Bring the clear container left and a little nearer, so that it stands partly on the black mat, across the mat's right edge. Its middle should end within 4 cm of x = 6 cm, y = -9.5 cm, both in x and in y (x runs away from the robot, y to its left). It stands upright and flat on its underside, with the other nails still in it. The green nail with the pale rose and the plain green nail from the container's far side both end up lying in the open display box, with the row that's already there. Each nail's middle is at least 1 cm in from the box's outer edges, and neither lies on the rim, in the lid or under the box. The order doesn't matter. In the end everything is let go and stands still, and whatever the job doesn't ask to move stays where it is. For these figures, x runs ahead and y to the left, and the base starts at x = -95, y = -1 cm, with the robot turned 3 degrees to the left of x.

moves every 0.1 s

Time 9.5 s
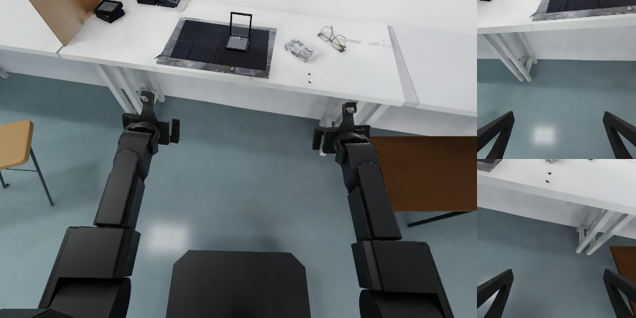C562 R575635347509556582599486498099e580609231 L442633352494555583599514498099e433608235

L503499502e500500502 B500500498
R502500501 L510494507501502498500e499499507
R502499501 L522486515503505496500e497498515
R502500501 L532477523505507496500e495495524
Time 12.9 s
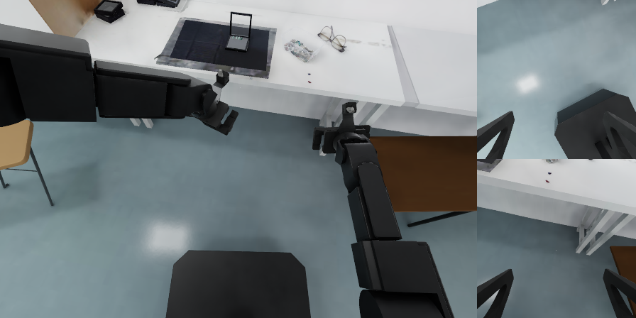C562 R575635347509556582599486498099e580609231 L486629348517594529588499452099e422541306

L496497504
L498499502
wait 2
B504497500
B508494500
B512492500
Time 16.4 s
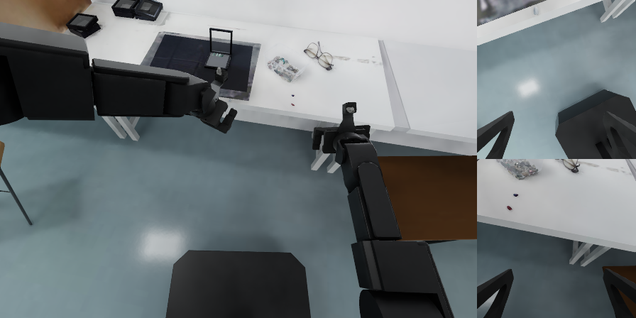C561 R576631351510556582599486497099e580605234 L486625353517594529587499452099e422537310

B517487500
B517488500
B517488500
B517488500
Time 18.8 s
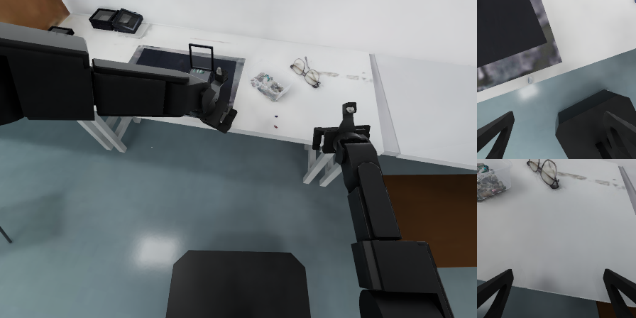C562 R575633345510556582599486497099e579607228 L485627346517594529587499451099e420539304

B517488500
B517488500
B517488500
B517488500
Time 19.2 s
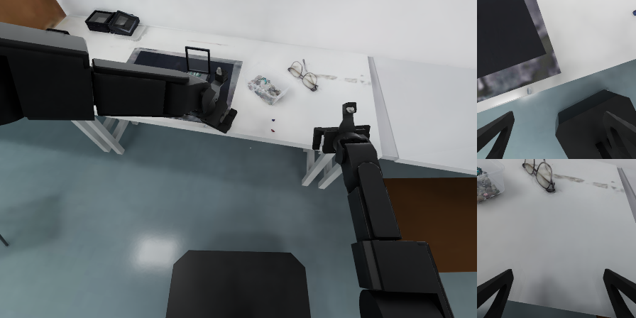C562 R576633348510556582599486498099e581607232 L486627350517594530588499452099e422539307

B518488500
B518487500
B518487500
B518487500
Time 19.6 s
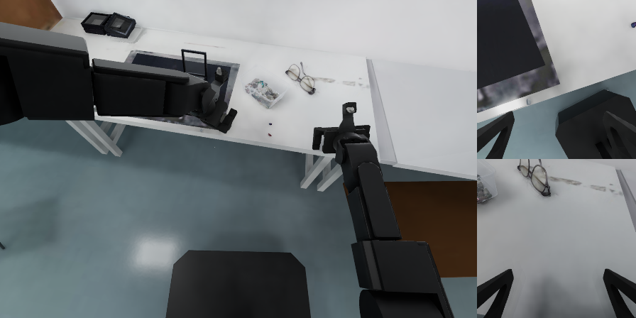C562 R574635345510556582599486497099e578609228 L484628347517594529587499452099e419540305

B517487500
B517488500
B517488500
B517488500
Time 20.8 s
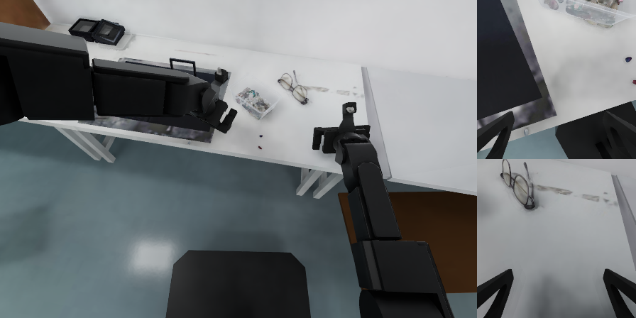C562 R577631347511556582599486496099e580605230 L487625350517594529587499451099e422537308

B517487500
B517488500
B517488500
B517488500
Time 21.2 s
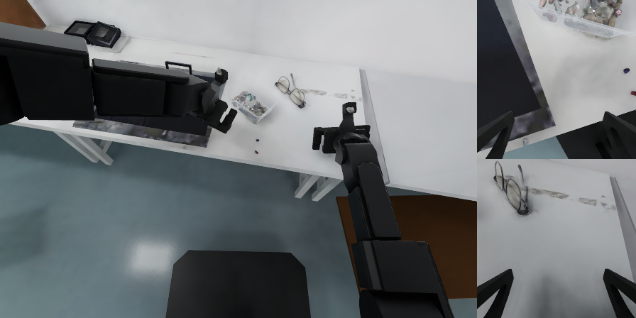C562 R574633346510556582599486498099e579607229 L484627347517594530588499452099e420538305

B517488500
B517488500
B517488500
B517488500
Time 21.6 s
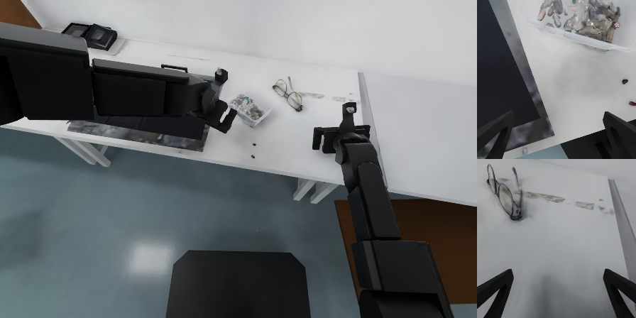C562 R575632348510556582599486497099e579606231 L485626349517594529587499451099e420537307

B518488500
B518487500
B518487500
B518487500
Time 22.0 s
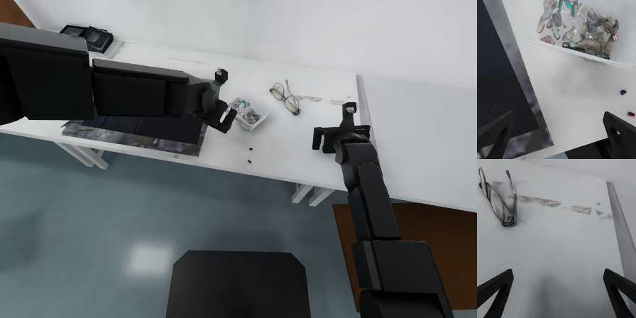C562 R576632346511556582599486496099e579606229 L486625349517594529587499451099e421537307

B517487500
B517488500
B517488500
B517488500
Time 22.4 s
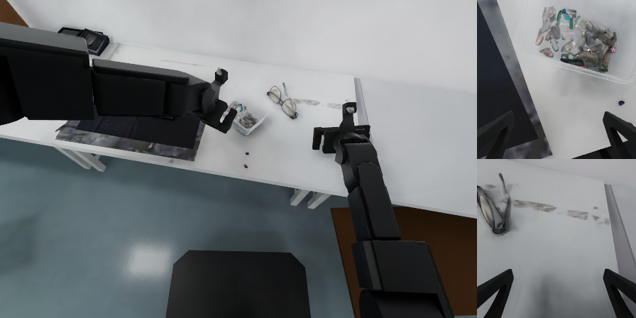C562 R577629349510556582599486497099e580603232 L487623351517594529587499451099e422535309

B517488500
B517488500
B517488500
B517488500
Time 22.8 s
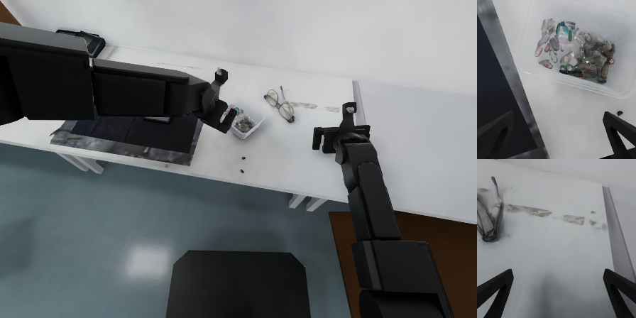C562 R574632347510556582599486498099e579606230 L484626348517594530588499452099e420537306

B518488500
B518487500
B518487500
B517487500
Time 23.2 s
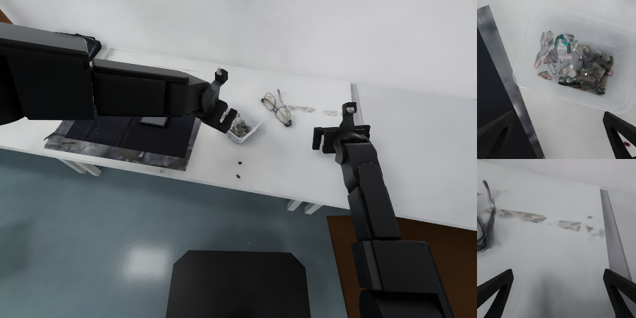C562 R577633347511556582599486497099e580607230 L487627349517594529587499451099e422539307

B517487500
B517488500
B517488500
B517488500
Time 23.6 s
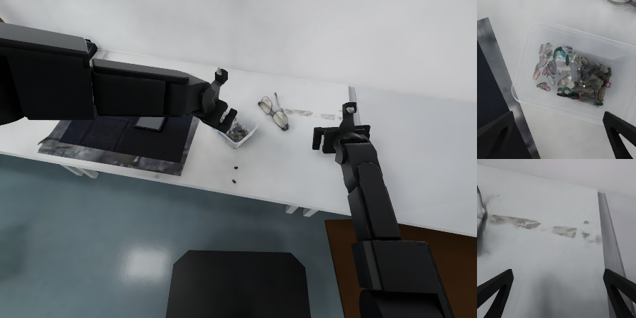C562 R578632345511556582599486497099e581606228 L488626348517594529587499451099e423538306

B517488500
B517488500
B517488500
B518488500
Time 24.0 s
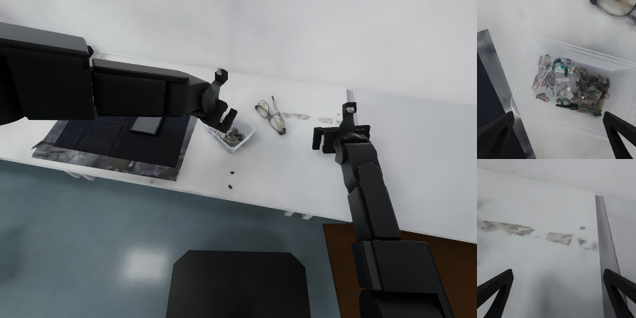C562 R574632346510556582599486497099e578606229 L484626348517594529587499451099e420538305

B518488500
B518487500
B517487500
B517487500
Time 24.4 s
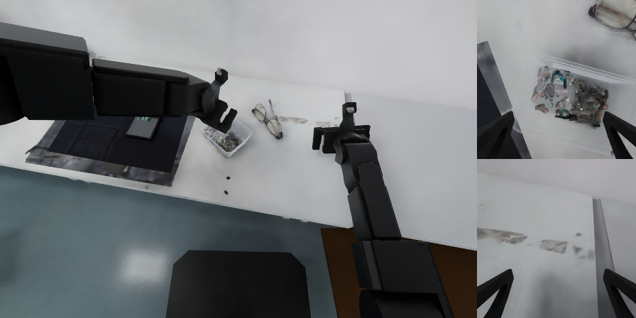C562 R579631347510556582599486497099e583605230 L489625349517594529587499451099e424537307

B517488500
B517488500
B517488500
B517488500
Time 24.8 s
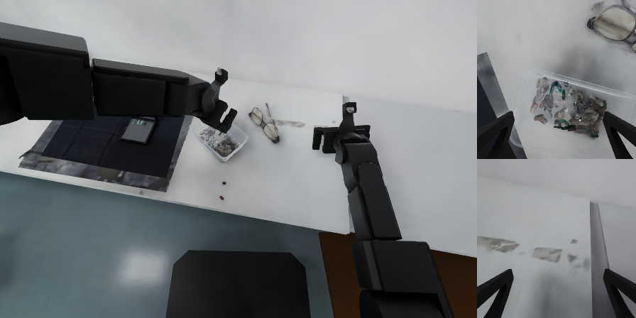C562 R575631347510556582599486498099e579605230 L485625349517594530588499452099e420537306

B517488500
B517488500
B513490500
B509493500
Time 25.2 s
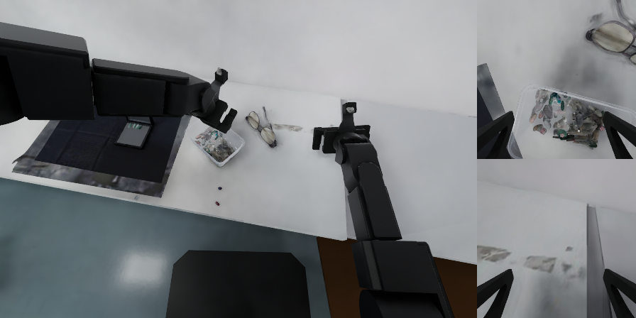C562 R572636349511556582599486496099e574611231 L482630351517594529587499451099e417542310

B505495500
hold
hold
hold
hold
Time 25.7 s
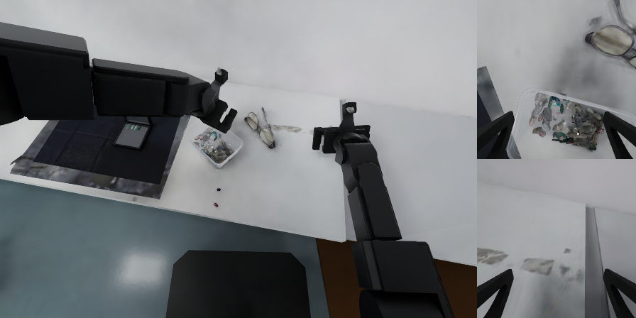C562 R572636348511556582599486496099e574611231 L482630351517594529587499451099e417542309

L498505494500501500460
L496510488499502500460
L492520479499504500460
L490529473498504500460
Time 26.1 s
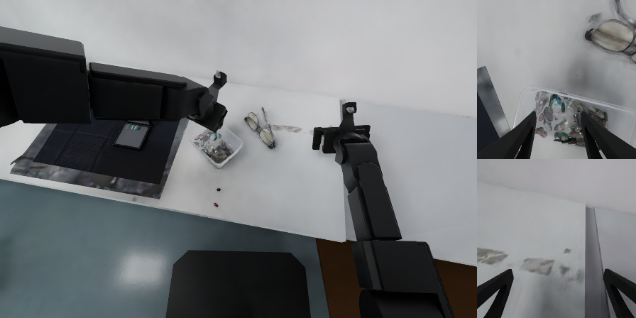C562 R572636348511556582599486496099e574611231 L481631350518593531586500448049e415543309

L493535476497502500467
L499532488498502500482
L501523498
L500518504
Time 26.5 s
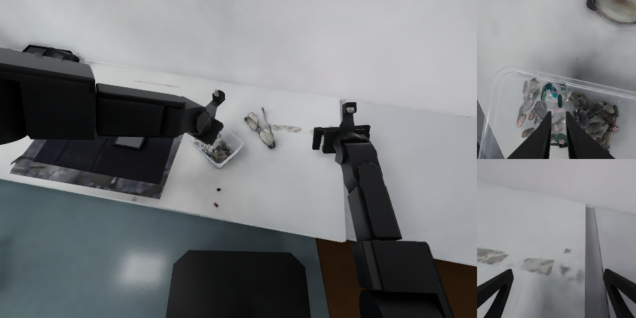C562 R572636348511556582599486496099e574611231 L479642345520594528584499446016e415549307

L501512502
L501509499
L500506498
L501505497
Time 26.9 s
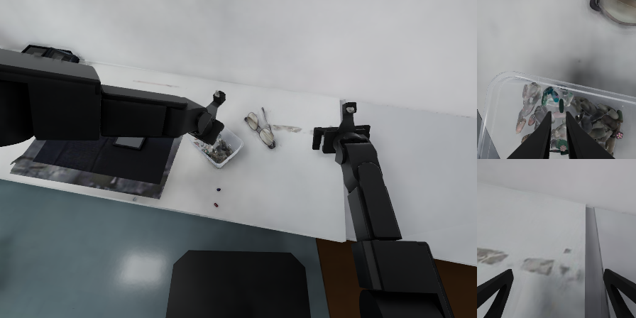C562 R572636348511556582599486496099e574611231 L479643345519594528584499446016e417550307

L501505497
L501505497
L500505498
L500503499
hold
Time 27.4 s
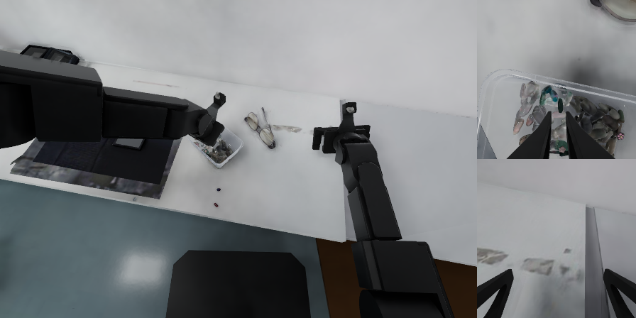C562 R572636348511556582599486496099e574611231 L480644345519594528584499446016e417550307

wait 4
L501502500
L501504501
L502506501
L501507502
L501506502
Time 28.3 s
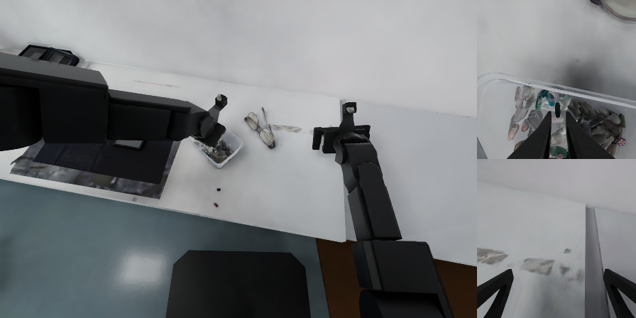C562 R572636348511556582599486496099e574611231 L481646345519594528584499446016e418552307

L501506502
L500503502
L500502501
hold
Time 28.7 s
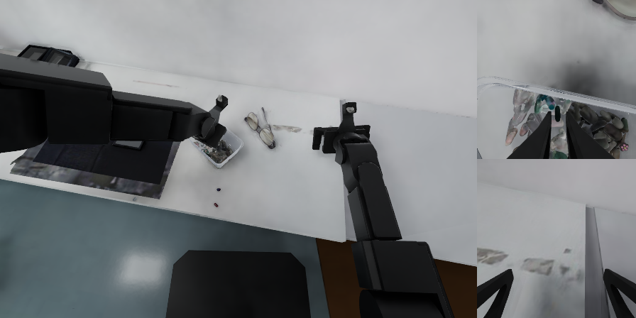C562 R572636348511556582599486496099e574611231 L481647345519594528584499446016e419552307

hold
hold
R500499500e500500500 L499500501e500500500
Re500500500 Le500500500
Re500500500 Le500500500
Re500500500 Le500500500
Re500500500 Le500500500
Re500500500 Le500500500
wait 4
R500499500e500499500 L500498500e500499500
Re500499500 Le500499500
Re500499500 Le500500500
Re500499500 Le500500500
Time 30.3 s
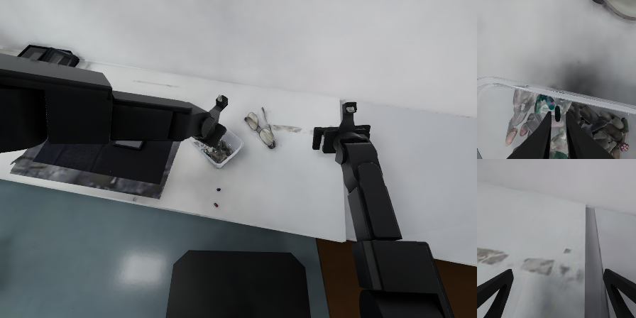C562 R572636348511556582599486496099e574611231 L481647345519594528584499446016e419552308

Re500499500 Le500500500
Re500499500 Le500500500
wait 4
L501499499
L501498500
hold
L500499502
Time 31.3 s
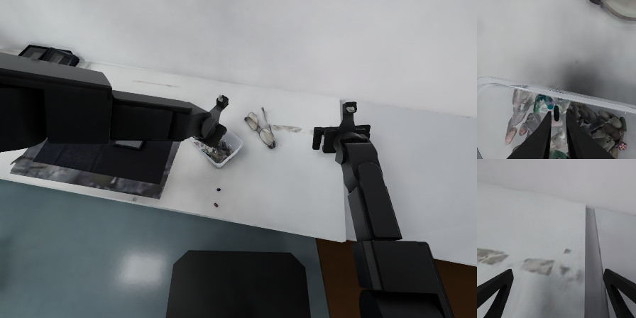C562 R572636348511556582599486496099e574611231 L481647345519594528584499446016e419552308

L499499501
hold
hold
hold
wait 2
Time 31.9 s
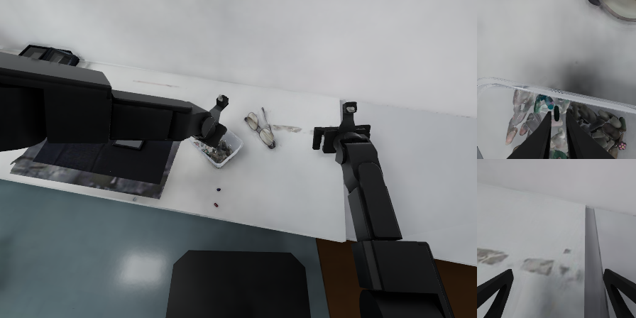C562 R572636348511556582599486496099e574611231 L481647345519594528584499446016e419552308

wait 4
L499502501
L499503501
L498503501
L498503501
L498503500
L498503501
L498503501
L498503501
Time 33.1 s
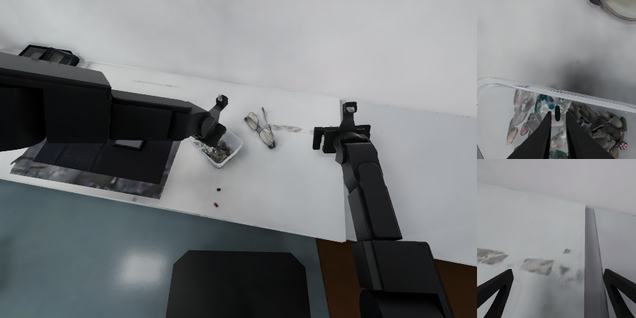C562 R572636348511556582599486496099e574611231 L481647346519594528584499446016e419552308

L499502501
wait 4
L501501499
L500502499
L501502499
hold
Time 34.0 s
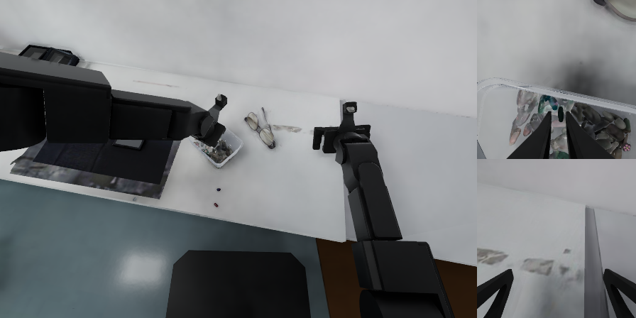C562 R572636348511556582599486496099e574611231 L480647346519594528584499446016e419552308

L500501499500499500484
L501501499500499500484
L502502498499500500494
L502501498
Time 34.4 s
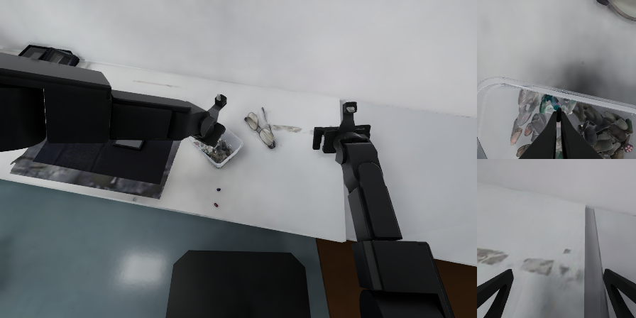C562 R572636348511556582599486496099e574611231 L480647346518594528585500447004e419552308

L502501499
L502501499
L502499499
L501497499
L501492499
L501487500
